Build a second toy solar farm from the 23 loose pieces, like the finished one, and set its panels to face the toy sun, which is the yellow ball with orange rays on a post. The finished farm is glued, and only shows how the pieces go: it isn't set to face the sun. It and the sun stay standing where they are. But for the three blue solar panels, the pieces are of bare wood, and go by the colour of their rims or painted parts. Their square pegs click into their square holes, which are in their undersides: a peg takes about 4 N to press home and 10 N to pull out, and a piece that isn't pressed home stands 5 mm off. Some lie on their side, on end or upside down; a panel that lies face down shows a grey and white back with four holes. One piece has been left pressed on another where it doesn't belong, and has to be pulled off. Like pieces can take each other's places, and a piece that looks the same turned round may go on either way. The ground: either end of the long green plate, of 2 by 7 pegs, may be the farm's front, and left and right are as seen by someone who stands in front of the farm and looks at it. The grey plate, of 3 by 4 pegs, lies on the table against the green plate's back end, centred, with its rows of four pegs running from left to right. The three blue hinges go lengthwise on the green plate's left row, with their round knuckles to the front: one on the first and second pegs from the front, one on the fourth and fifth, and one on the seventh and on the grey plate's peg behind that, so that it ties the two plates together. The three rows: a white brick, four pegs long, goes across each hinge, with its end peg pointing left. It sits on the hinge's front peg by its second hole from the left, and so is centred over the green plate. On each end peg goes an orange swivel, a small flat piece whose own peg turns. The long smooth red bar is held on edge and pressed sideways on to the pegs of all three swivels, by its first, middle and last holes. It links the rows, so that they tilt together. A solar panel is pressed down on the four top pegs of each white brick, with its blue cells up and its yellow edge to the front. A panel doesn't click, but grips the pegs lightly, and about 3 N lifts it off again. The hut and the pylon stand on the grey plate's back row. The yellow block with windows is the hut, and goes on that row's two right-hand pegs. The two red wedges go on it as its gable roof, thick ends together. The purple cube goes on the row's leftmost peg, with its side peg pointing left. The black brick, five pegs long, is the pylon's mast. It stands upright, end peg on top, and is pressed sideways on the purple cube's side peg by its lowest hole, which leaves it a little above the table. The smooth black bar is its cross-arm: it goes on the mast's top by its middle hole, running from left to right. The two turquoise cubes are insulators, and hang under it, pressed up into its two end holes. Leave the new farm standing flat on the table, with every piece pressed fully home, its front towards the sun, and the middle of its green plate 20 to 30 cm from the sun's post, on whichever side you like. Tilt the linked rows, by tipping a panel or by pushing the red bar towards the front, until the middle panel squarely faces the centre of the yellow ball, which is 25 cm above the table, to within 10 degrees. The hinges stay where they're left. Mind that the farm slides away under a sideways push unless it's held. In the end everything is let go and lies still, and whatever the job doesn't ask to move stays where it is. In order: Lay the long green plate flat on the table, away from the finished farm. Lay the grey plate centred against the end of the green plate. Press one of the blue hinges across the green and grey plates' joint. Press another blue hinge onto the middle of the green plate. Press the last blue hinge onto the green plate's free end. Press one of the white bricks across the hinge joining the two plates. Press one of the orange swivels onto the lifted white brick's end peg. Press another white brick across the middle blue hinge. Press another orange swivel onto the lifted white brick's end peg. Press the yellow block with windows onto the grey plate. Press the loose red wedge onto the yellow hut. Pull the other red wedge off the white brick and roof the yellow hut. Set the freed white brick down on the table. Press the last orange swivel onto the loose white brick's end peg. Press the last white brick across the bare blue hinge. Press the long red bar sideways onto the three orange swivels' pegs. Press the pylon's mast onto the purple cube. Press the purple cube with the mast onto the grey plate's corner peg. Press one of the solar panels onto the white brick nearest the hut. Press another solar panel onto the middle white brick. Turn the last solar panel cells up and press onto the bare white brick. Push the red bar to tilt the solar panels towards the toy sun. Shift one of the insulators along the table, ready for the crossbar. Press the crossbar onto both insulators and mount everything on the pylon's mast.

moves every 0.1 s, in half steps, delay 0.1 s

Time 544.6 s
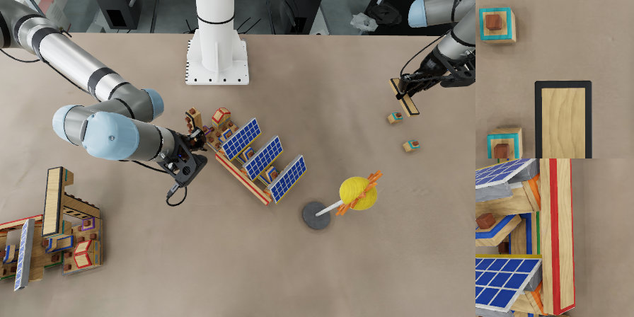C564 R478651328536587535438550439031 L649645383500600500401500487032

L516502492
L509502496
L505500497
hold
